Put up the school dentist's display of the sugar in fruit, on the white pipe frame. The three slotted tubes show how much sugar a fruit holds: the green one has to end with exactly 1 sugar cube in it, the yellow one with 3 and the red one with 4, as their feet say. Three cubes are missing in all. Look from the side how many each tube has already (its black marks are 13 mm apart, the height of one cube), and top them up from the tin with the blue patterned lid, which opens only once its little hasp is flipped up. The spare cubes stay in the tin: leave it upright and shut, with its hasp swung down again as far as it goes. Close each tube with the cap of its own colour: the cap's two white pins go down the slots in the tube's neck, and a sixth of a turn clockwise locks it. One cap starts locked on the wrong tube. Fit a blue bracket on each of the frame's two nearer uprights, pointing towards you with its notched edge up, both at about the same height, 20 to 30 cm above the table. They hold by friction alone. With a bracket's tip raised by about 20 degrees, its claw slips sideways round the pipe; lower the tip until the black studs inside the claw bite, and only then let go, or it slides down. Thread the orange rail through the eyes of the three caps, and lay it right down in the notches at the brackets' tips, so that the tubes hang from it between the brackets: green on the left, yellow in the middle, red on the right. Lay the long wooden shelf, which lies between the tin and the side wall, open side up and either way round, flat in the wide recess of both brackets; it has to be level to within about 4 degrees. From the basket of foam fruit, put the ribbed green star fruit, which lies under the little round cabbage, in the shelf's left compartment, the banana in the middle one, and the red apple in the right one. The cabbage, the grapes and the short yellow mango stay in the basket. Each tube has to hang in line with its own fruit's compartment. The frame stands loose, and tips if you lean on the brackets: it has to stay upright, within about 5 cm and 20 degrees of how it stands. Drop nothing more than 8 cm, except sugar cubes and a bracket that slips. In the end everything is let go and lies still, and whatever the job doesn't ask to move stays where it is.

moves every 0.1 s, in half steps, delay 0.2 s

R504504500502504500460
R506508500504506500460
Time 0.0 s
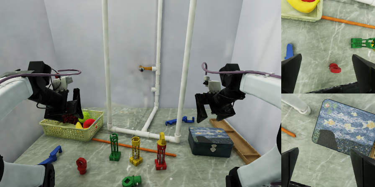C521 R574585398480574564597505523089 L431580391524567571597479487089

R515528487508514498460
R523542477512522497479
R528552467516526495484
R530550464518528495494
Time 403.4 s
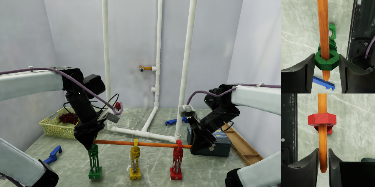C521 R547598365430572500499500600012 L459593364536593499500499400038

L529492511
L529490511
L529490511
L531488511504500496490
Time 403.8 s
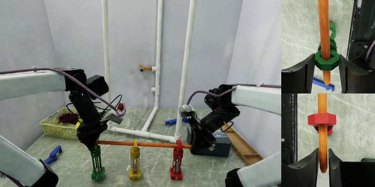C521 R547598365430572500499499600012 L461594364535594498500498400038

L533486510506502496490
L533486510506502496490
L533484510506502494490
L533484510506500496490
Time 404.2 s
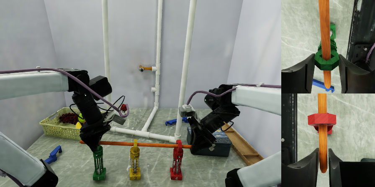C521 R547598365430571500499499600012 L463594364535594498500498400038

L533484510504500496490
L535484510506500496490
L533486512506500494490
L529484511506500494490
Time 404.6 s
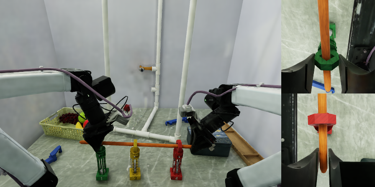C521 R547598365430571500499499600012 L466595364535594498500498400038

L523484511506500494490
L521484511506502496490
L519484511506502496490
L519484511506502496490
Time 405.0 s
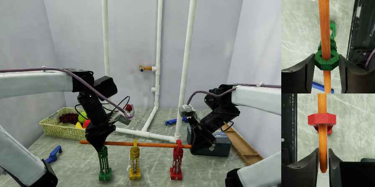C521 R547598365430571500499499600012 L467595364535594498500498400038

L519484511506502496490
L514486509506502496490
L510490507
L504496506
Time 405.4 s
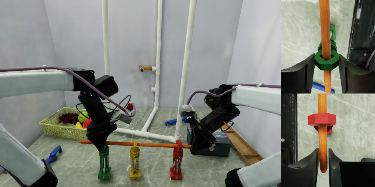C521 R547598365430571500499499600012 L469594365536593499500499400038

L502496504
L502498504
L502498504
L502498502
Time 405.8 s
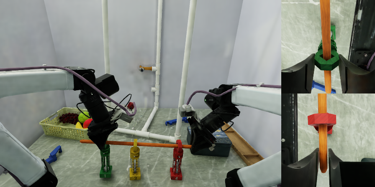C521 R547598365430572500500500600012 L469593365536593500499500400038

hold
hold
hold
hold
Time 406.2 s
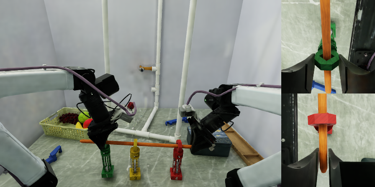C521 R547598365430572500500500600012 L469593365536593500499500400038

hold
hold
hold
hold
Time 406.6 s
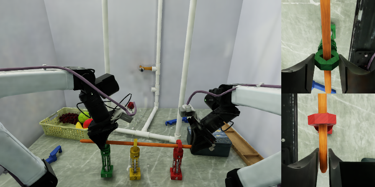C521 R547598365430572500500500600012 L470593365537593500499501400038

hold
hold
hold
hold
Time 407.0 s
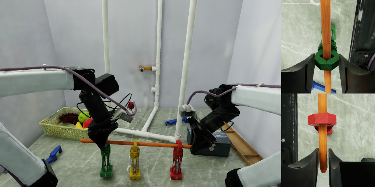C521 R547598365430572500500500600012 L470593365537593501499501400038

hold
hold
hold
hold
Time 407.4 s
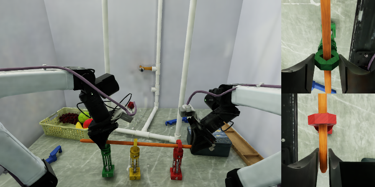C521 R547598365430572500500500600012 L470593366537593501499501400038

hold
hold
hold
hold
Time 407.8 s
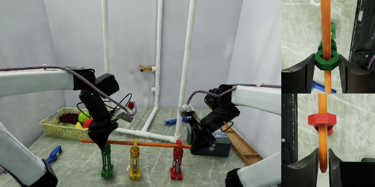C521 R547598365430572500500500600012 L470593366537593501499501400038

hold
hold
hold
hold
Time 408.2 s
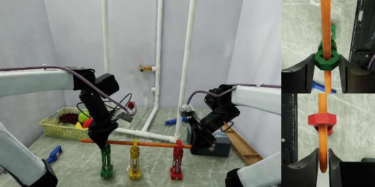C521 R547598365430572500500500600012 L470593366537593501499501400038

hold
hold
hold
hold
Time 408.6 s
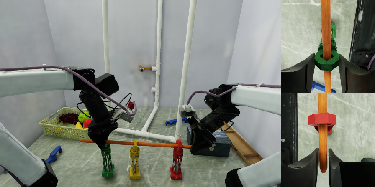C521 R547598365430572500500500600012 L470593366537593501499501400038

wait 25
L500500500498500500519
L500500500498500500519
L498500498498500500519
L496502496
L488492493496500504500
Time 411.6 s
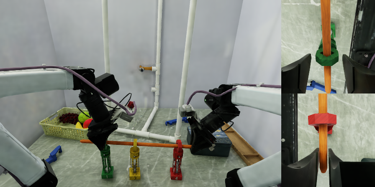C521 R547598365430571500499500600012 L470592366537593501499501400056

L481480489494502504500
L478456491496502504500
L476440493
L480448499498500500500
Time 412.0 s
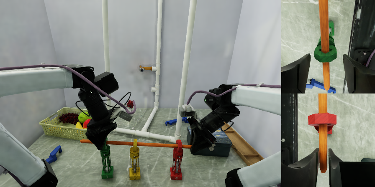C521 R547598365430571500499500600012 L469589365536593500499501400056

L486464501498500500500
L490490496
L496500494494502502500
L498504496494500502500
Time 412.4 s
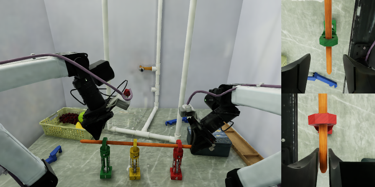C521 R547598365430571500499500600012 L467581366537593503499503400056

L500504498
L502504500
L502506500
L502506500
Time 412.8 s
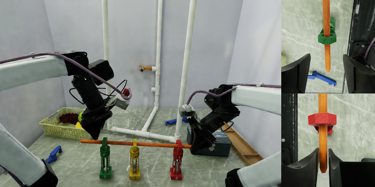C521 R547598365430571500499500600012 L466581365537593502499503400056

L502504500
hold
hold
hold
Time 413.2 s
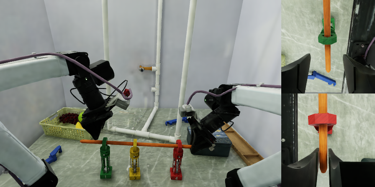C521 R547598365430571500499500600012 L466581366536593501500501400056

hold
hold
hold
hold
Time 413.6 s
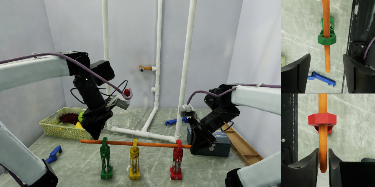C521 R547598365430572500499500600012 L467581365537593500499501400056

hold
R502498502500500498490
hold
R502496502500500494490
R502494502502500494490
R502494502502500492490
R502492502500502494490
R502492502500502494490
R502492504500502494490
R500492504
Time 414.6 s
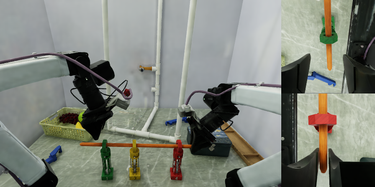C521 R547598365432573499498499600012 L467581365537593500499501400056

R500492504
R500492502
R500492502
R500494502
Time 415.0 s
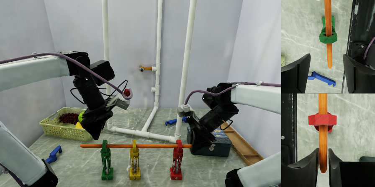C521 R547598365433575499498499600012 L467581365537593500499501400056

R498494502
R498494502
R498496502
R496496502
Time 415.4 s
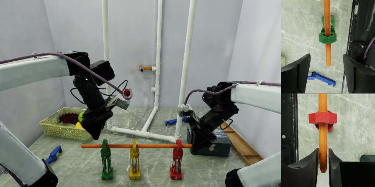C521 R547597365434575499499500600012 L467581365537593500499501400056

R496498502
R496498502
R498498502
R498498502
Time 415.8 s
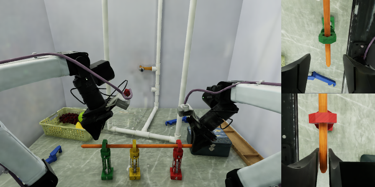C521 R547597365435576499499500600012 L467581365537593500499501400056

hold
R498498502
R498498502
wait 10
R498498500500500502535
R498498500500500500535
R498498500500500500530
hold
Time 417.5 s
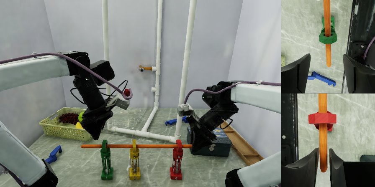C521 R547597365434575499499500600030 L467581365537593500499501400056

hold
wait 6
R508490498
R514480497
R526466497
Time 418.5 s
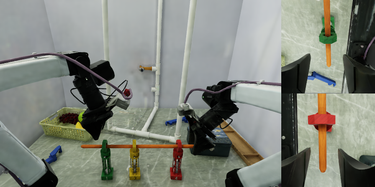C521 R547596366434575500499500600046 L467581365537593500499501400056

R534460494
R540458494498498498500
R540460492498496498500
R545476512504492498500
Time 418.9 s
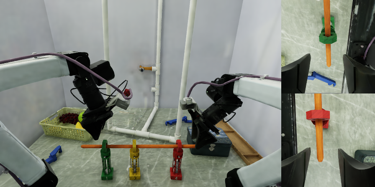C521 R551589368434575504502496600046 L467581365537593500499501400056

R552494532506492498500
R546508538508492498500
R545516550510490500500
R541518556512490501500
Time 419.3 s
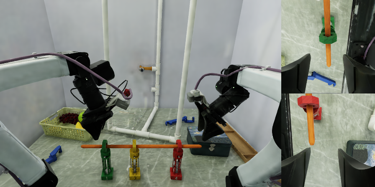C521 R558586374435576507503493600046 L467581365537593500499501400056

R543520570512492501500
R533518556510492502500
R531518561512492501500
R531518567514492501500
